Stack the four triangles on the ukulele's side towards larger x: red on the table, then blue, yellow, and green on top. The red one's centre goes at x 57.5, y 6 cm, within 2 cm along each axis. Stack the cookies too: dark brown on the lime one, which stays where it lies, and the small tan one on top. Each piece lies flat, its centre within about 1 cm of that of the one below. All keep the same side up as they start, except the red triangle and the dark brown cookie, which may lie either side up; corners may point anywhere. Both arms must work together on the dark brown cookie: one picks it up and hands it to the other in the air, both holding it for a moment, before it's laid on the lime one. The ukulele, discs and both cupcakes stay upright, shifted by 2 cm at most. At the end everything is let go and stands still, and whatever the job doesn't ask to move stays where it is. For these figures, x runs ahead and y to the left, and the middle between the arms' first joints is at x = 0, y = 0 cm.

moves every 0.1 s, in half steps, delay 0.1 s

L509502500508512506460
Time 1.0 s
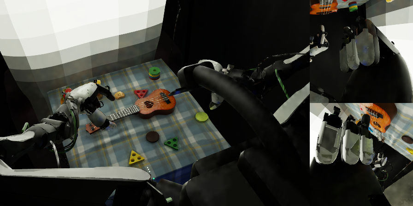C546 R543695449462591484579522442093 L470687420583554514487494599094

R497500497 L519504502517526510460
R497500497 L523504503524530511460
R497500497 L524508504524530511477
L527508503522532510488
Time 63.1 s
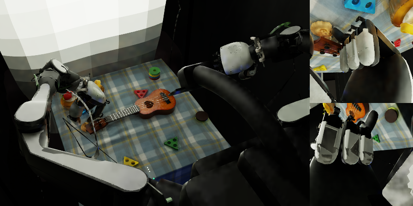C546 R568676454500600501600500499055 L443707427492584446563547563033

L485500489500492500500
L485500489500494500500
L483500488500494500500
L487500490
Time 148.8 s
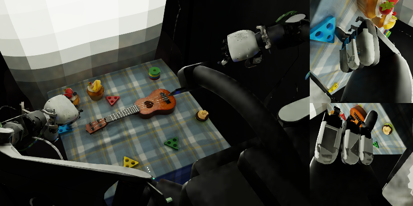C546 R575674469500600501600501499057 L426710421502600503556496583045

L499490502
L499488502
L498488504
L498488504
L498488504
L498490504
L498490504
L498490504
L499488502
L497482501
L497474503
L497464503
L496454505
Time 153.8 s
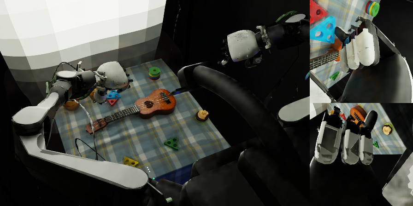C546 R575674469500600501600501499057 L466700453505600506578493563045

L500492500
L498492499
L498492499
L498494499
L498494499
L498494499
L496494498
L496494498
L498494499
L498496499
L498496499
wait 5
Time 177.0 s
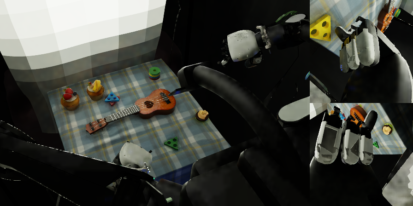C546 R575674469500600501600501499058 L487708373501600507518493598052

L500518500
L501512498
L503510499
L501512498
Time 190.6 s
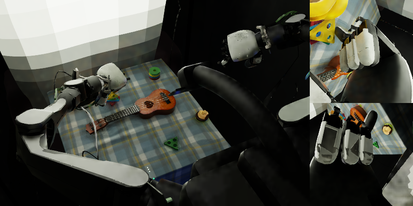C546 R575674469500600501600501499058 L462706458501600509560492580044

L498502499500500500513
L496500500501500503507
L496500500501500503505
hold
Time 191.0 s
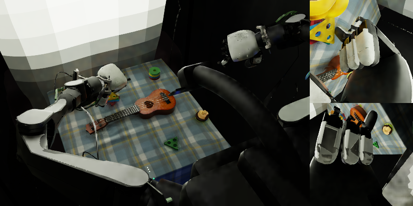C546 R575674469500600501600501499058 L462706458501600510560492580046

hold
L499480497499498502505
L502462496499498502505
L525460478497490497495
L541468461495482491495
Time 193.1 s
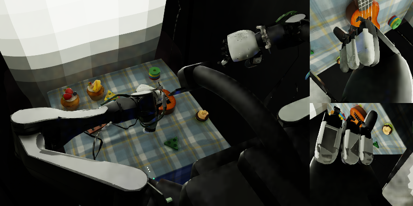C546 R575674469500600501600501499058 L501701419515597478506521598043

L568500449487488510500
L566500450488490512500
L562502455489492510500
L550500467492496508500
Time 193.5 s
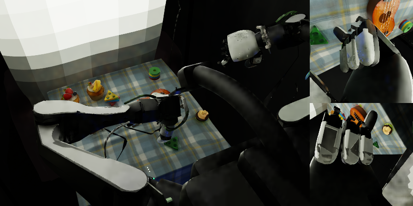C546 R575674469500600501600501499058 L511702410511595470494530595043

L538500473494496508500
L531502479494494508500
L525502483495494506500
L524502486498496505500
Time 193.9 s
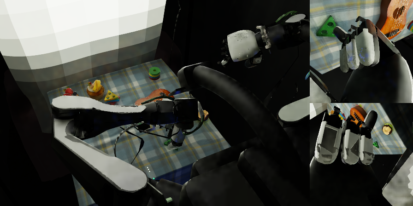C546 R575674469500600501600501499058 L518702404508594466489535593043

L518500488498496505500
L516502489498496505500
L515502491498496505500
L515500491498496505500
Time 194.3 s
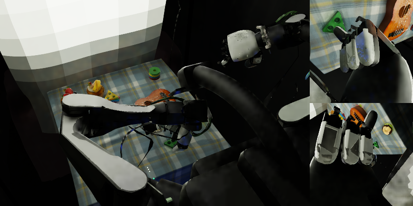C546 R575674469500600501600501499058 L521703402506593464485537592043

L513500490
L509500495
hold
hold
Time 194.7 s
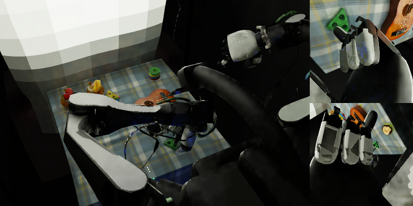C546 R575674469500600501600501499058 L523703401505593463484538591043

hold
hold
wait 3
L498508499498498499500
L495518498497498497500
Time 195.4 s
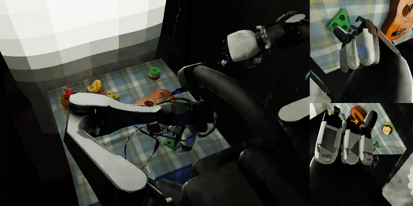C546 R575674469500600501600501499058 L523703401505593463483538591043

L494520499
L496518500
L495514502
L496514500
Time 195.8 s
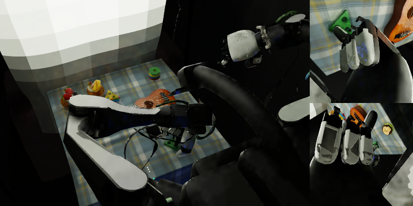C546 R575674469500600501600501499058 L523706400506592462483538591042

L494512493497504501500
L492510488497508501500
L489508484498512499500
L487508479498516499500
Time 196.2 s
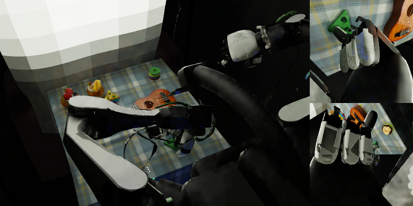C546 R575674469500600501600501499058 L523706401505593464487537592041

L488508473496518500500
L486508468493518501500
L486508468494518499500
L486508468494518499500
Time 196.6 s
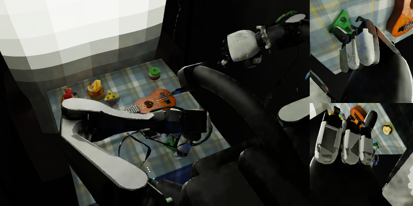C546 R575674469500600501600501499058 L521706399500593464498536593041

L486508468494518499500
L487508466494518499500
L487508466494518499500
L487508466493518501500
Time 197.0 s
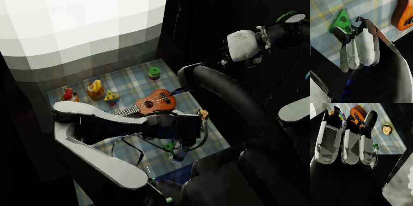C546 R575674469500600501600501499058 L520706395495593465510536593041

L487508466493518501500
L487508466494518499500
L487510466494518499500
L485510465494518499500
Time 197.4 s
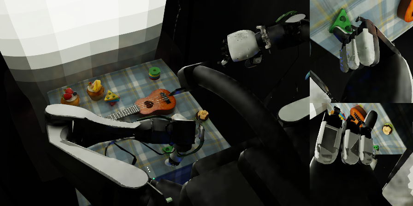C546 R575674469500600501600501499058 L518706392489593466522536591041

L485508465493518501500
L485508465493518501500
L487508466491518500500
L487510466492516499500
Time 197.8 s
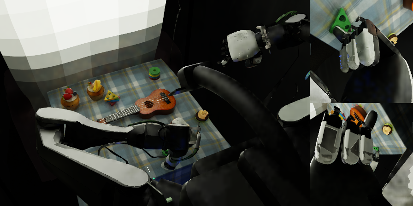C546 R575674469500600501600501499058 L516706389484593468535536587041

L485510465492516499500
L485510465493518501500
L486508463491516500500
L486508463491516500500
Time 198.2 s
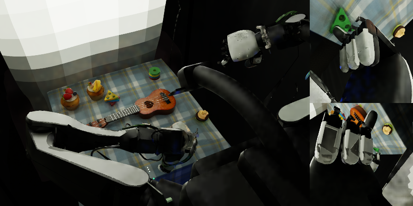C546 R575674469500600501600501499058 L515706386479593471546535581041

L486510463491516500500
L486510463491516500500
L490502474491508500500
L493492482491500500500
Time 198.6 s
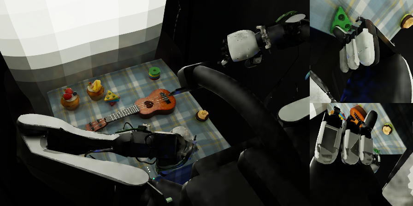C546 R575674469500600501600501499058 L514706383475593474556536575041

L497484488494498499500
L497476497
L501484507511492496518
L506494516522482490518
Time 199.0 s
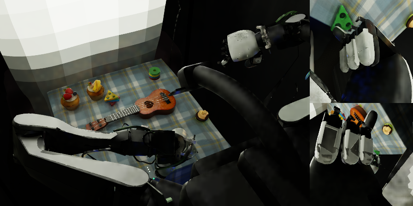C546 R575674469500600501600501499058 L513704380477592469554538575042

L507504510522480490513
L507512499517482490508
L508512501520482489506
L510510502520482489505
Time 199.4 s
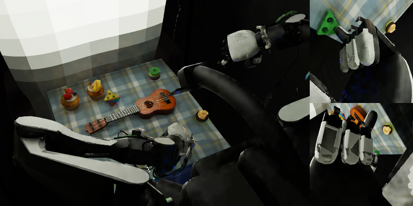C546 R575674469500600501600501499058 L514704385488598484545520587051

L509510500517482490500
L509510500517484490500
L509510500511488494500
L507510499511488494500
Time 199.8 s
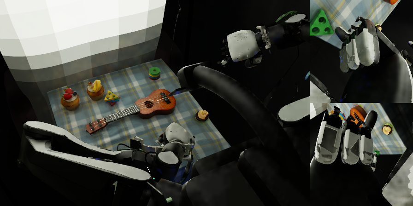C546 R575674469500600501600501499058 L516704387496600497535504594052

L510508507517486492500
L507508503514488493500
L504510495503494497500
L502506495
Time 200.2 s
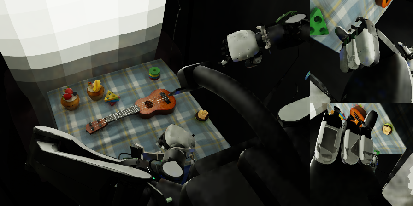C546 R575674469500600501600501499058 L517705388500600507527494596052

hold
hold
hold
L499500502500488500500
L499502502500478500500
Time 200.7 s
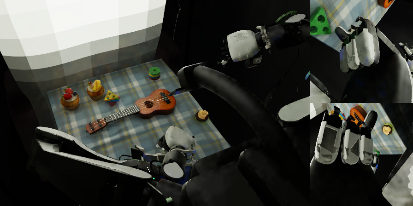C546 R575674469500600501600501499058 L517706387500600506525494597052

L502504501501472498500
L508500501502472496500
L508502501501472498500
L508502501501474498500
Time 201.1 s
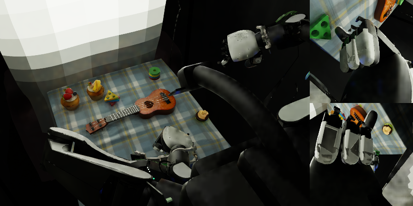C546 R575674469500600501600501499058 L515707387499600506506494600052

L508508501501484498500
L508512501
L504516500
L503518499
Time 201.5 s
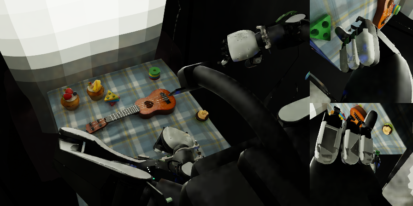C546 R575674469500600501600501499058 L516708388499600507497493600052

L501518498
L500510500
L500508500
L500510500
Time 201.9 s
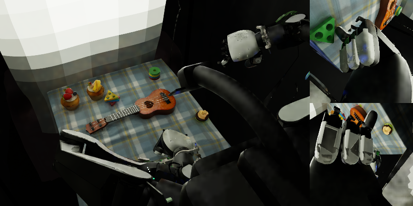C546 R575674469500600501600501499058 L516710388499600507496493600052

L500508500
L501506498
L501506498
L501506498
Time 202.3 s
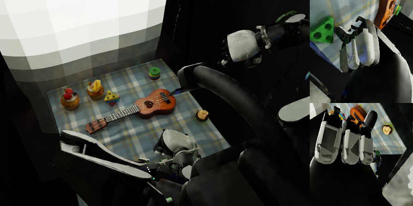C546 R575674469500600501600501499058 L516711388499600508497492600052

L501506498
L501506498
L499506497
L501506498
L501504498
L499504497
L499506497
L499504497
L499504497
L500504496498502499500
L500502496498504499500
L501504494498504499495
L503506493496504498495
L503506493496502500495
L503506493496502500495
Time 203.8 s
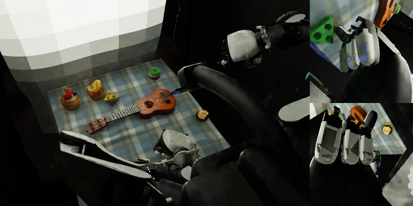C546 R575674469500600501600501499058 L516711388499600509498491600052

L501506494497500501495
L501506492496500500495
L501504492496500500495
L500504491496500500495
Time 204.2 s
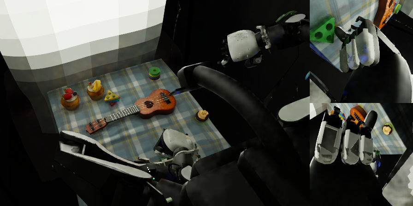C546 R575674469500600501600501499058 L517711389499600509498491600047

L500504489496500498495
L500504489496500500495
L500504489496500500495
L500504489496502500495
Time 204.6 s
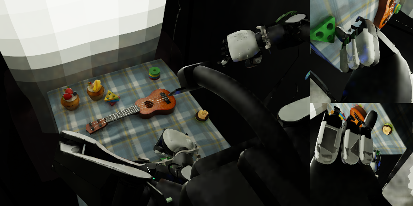C546 R575674469500600501600501499058 L517711389499600509498491600044

L500504489496502500495
L500504491496500500495
L500504491496500500507
L500504489
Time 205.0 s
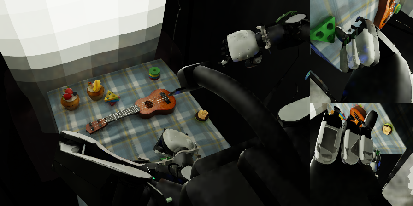C546 R575674469500600501600501499058 L517711389499600509498491600044

L500504489
L501502494
L500498496498500499500
L500492496
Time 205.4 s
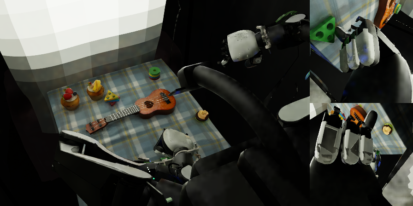C546 R575674469500600501600501499058 L517711389499600509498491600044

L500488496
L500476496
L501462498
L501468503
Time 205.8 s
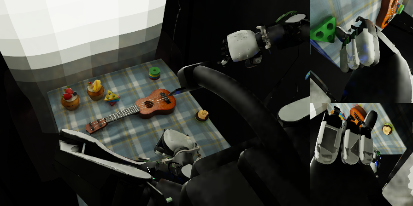C546 R575674469500600501600501499058 L517710387500600505498495600044

L499478506
L497490503
L497492501
L497492501
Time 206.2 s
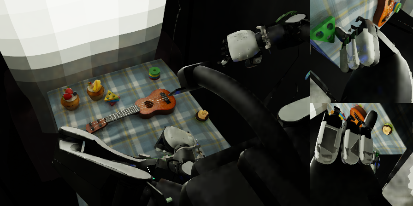C546 R575674469500600501600501499058 L517707388500600506498494600044

L497492501
L499492502
L499492502
L497492501
L497492501
L497492501
L499492502
L499492502
L486468516504516500500
L475446531506530501500
L453430551509534504500
L436426566511532509500
L430440569512526512500
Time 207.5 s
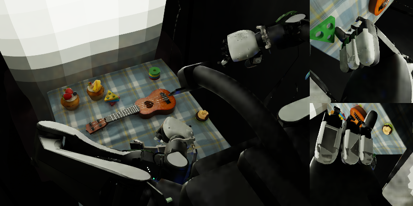C546 R575674469500600501600501499058 L515700393502600507520493598044

L427454570512518512500
L432468564508514512500
L434478565504514511500
L436484570505514509500
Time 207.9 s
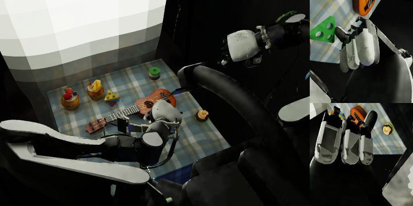C546 R575674469500600501600501499058 L506694404497599510536492593044

L437488568503514508500
L435490567501514507500
L439490569502516505500
L439490569502516505500
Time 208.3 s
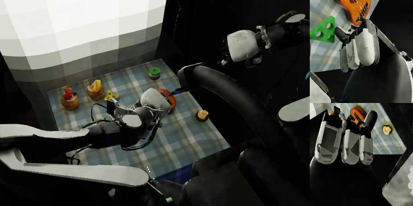C546 R575674469500600501600501499058 L497693415495599509548494588044

L439492569501516503500
L440492570500516500500
L439492567502516501500
L441492568503516499500
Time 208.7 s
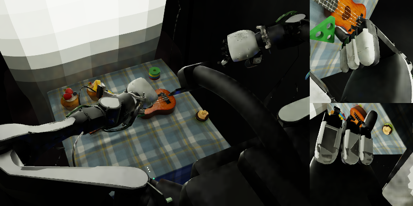C546 R575674469500600501600501499058 L487693427496600508558496581044

L444496567501518498500
L448496567500518496500
L448502567500518496500
L452506564501516498500
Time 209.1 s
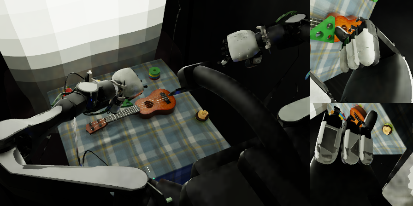C546 R575674469500600501600501499058 L477693438500600506568495573044

L460510556501514498500
L475506541501510498500
L483508534501508498500
L484508530500508500500
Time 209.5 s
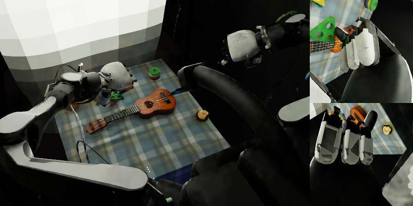C546 R575674469500600501600501499058 L469695446503600506573494568044

L489510526500508500500
L490508522
L492506518500504500500
L493506516
